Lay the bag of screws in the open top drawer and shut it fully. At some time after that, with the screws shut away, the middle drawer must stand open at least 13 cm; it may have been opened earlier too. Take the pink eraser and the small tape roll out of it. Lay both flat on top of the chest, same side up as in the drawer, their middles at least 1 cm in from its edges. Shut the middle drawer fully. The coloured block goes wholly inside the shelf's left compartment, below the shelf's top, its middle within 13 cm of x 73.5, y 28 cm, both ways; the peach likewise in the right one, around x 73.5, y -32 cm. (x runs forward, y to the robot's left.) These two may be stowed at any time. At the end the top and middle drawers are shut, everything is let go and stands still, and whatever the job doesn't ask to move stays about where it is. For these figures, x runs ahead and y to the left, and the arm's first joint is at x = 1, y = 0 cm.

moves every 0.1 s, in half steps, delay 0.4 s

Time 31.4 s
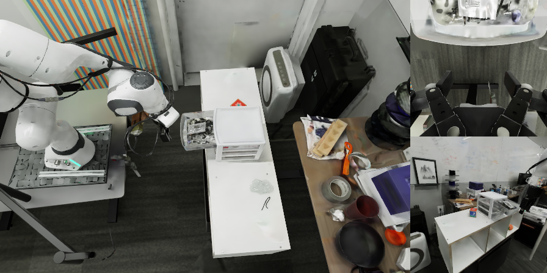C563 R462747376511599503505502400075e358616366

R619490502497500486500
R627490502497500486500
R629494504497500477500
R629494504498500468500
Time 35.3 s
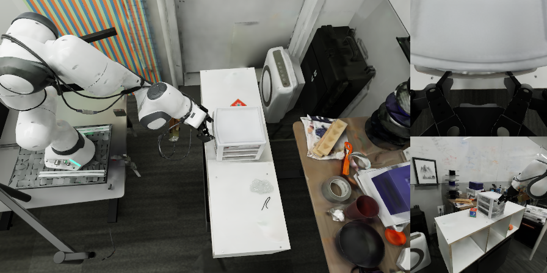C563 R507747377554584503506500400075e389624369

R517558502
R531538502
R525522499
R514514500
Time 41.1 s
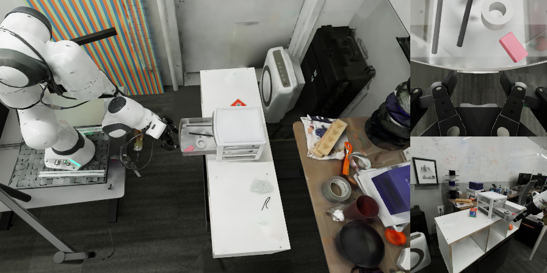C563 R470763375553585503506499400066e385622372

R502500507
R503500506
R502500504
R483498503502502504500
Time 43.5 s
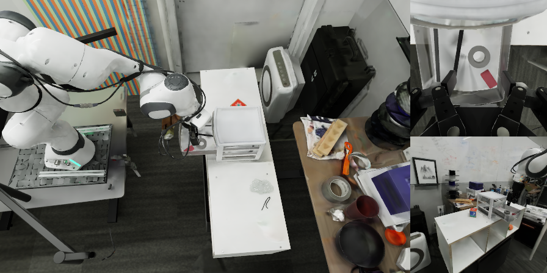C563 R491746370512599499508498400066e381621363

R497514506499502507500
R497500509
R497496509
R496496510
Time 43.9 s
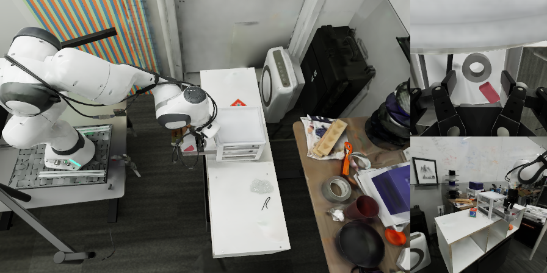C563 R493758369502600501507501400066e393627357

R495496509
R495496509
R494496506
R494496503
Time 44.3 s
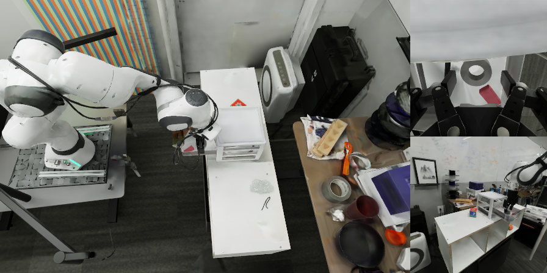C563 R493760369501600501506501400066e395628356

R496498499
R496498499
hold
hold
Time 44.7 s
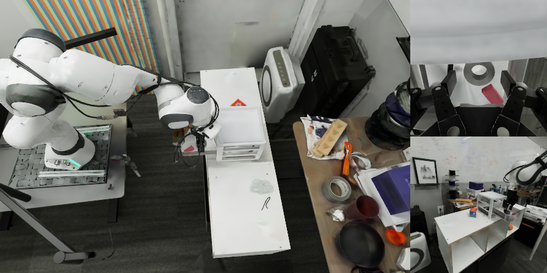C563 R493759370500600500506500400066e395628357

hold
hold
R499504501
R500510500
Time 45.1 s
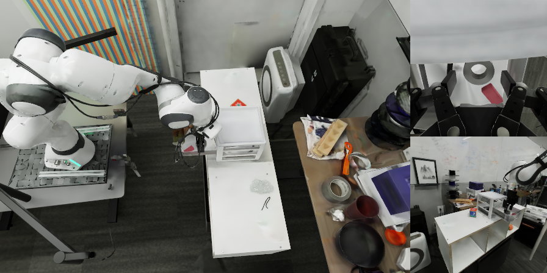C563 R493759369499600500506500400066e395628357

R500516500
R501522499500498500500
R501522499
R501520501
R504516501
R504514501
R506512500
R506512500
R506512500500498497460
R507510501500498497460
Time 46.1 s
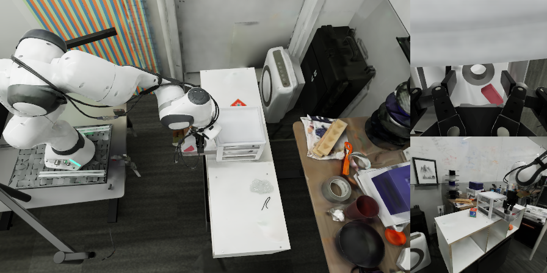C563 R492761369498600500506500400066e396629357

R507506501500500497460
R504502501501500499460
R503502500500500500460
R501502501500500500460
R501502501500500500460
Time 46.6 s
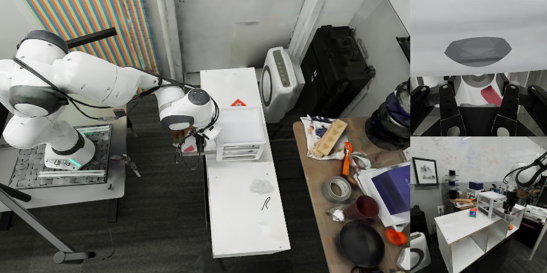C563 R492762369498600499507500400050e396629357

hold
hold
hold
hold
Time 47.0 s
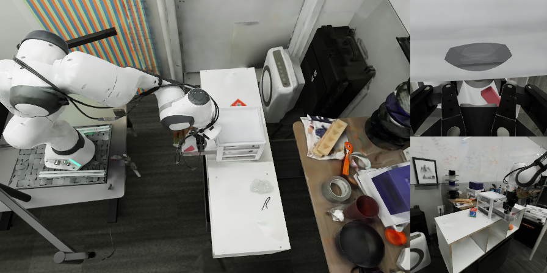C563 R493762369499600499507500400047e396629357

R500484503
R497466506
R497438509
R496410510
R489400509
R482400510
R478426509
R475452506
R476472505503498506490
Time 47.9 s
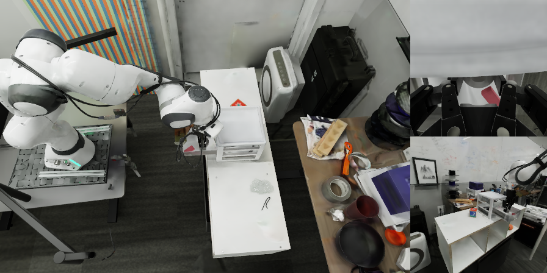C563 R495757370500600499507499400047e395628358

R476482505504498507490
R476484505504498507490
R476482505504498507490
R480482503504496504490
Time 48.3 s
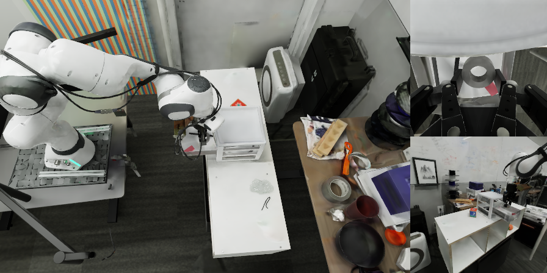C563 R496749370501600498506498400047e391625360

R486482500
R490488499
R493496496
R494504497
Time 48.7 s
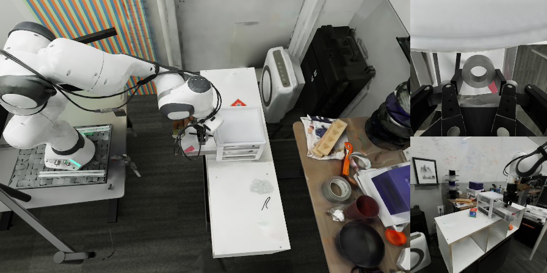C563 R494748371499600499506499400047e390625360

R497506497
R500506500
R503502500
R504502501
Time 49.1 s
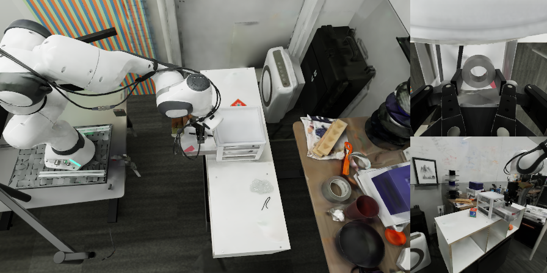C563 R493746371499600500507500400047e388624361

R506500503
R506500500
R506500500
R506500500
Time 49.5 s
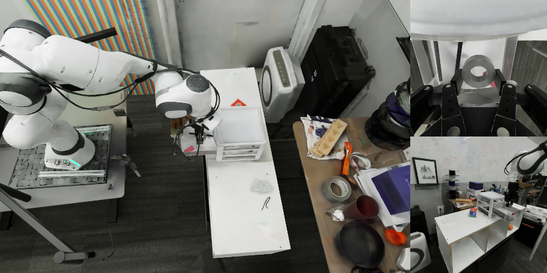C563 R492746371498600500507500400047e388624361

R506500500
R506500500
R504502501
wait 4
R501484499
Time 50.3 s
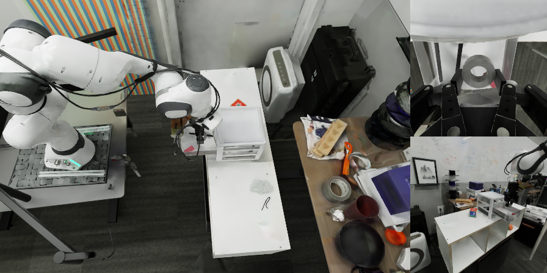C563 R492746371499600500507500400047e388624361

R501466499
R501430496
R498396493
R504376490
R511368488
R544398489
R570432490
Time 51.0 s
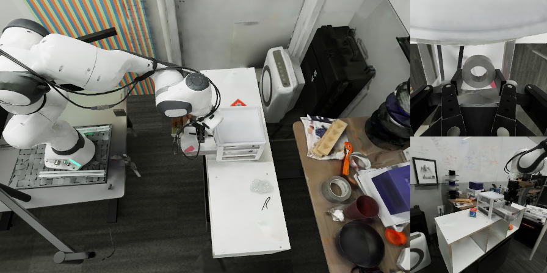C563 R494743371500600501507501400047e387623361

R604474492500500506490
R629506492500498508490
R631528492497498509490
R627538491497502509490
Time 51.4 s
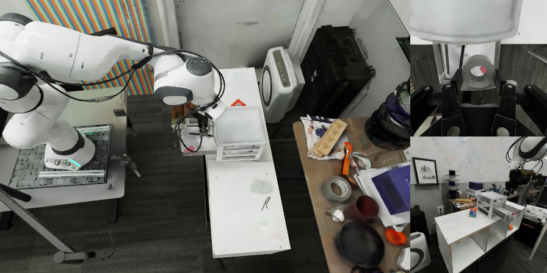C563 R498725369502600500506500400047e383622363

R597546490495504509490
R570548490495504509490
R541546492493504507490
R524544492492506506490
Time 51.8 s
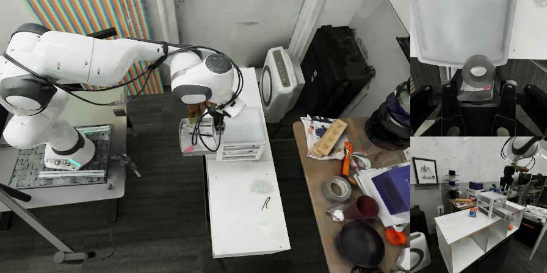C563 R513723369502600502509502400047e394627359

R511528491492506506490
R508514491492506503490
R508504491492504503490
R508502491490504502490
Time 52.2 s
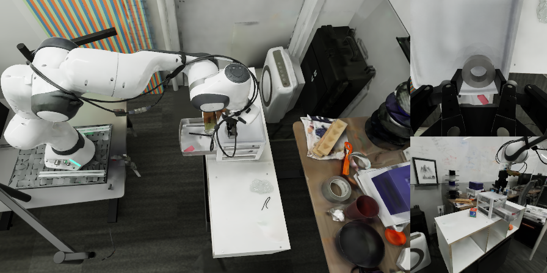C563 R522730369501600503509503400047e405635356

R505504491492504503522
R505504491492504503522
R504504493492504503522
R501504496494504503514
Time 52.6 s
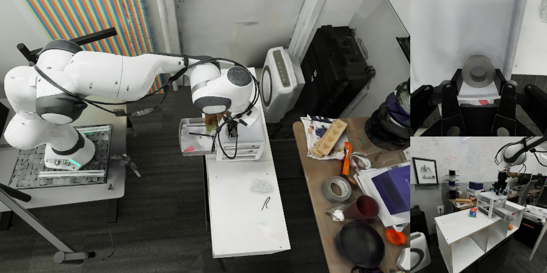C563 R523732369500600504509504400047e406637356

R500502497497502503505
hold
hold
hold
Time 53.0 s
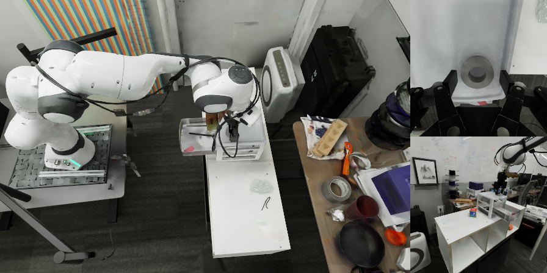C563 R524733368500600500507500400066e407637357

hold
hold
hold
hold
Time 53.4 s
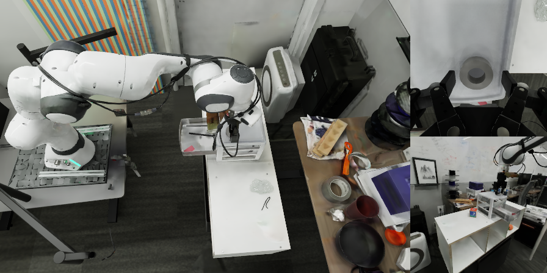C563 R524733368499600500506500400068e408638357

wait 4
R499482501
R499466501
R489446503
R480430503500496500500
R449438507497486506500
R420454509497476511500
R383474513496464516500
R353492512496456518500
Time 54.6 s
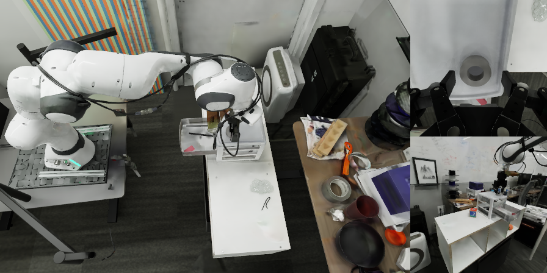C563 R524730368498600499506499400068e407637357

R348518513496452521467
R352536511496452521467
R379570509496452521471
R403598507496452521480
